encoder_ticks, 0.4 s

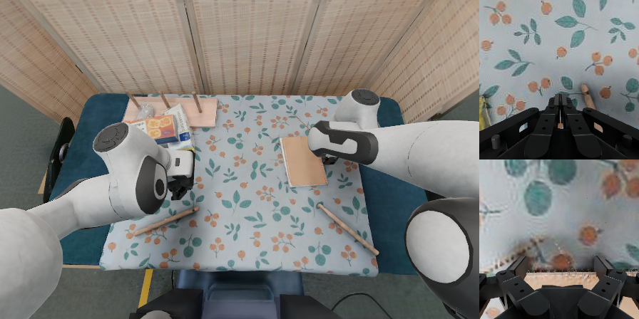R joints -10 38 6 -108 -7 145 37, 628 -300 6, -1 0 -100, -99 -13 1, 85. L joints 2 -2 -8 -150 -21 148 52, 435 186 120, 2 -18 -98, -100 -8 0, 1. Camera 254 3 766, 40 3 -92, 5 -100 -1
1932,2482,2115,824,1971,3697,2473,85,2071,2029,1961,346,1812,3732,2643,1

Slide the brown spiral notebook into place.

1954,2485,2140,794,1941,3731,2427,85,2071,2029,1961,346,1812,3732,2643,0
